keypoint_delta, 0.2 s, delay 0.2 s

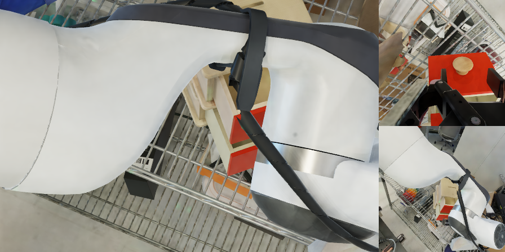R 127 791 248, -23 91 36, -94 -10 -34, 57. Camera 888, 0 93 36, 100 0 0

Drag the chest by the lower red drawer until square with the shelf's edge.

R492535510495500499503501502
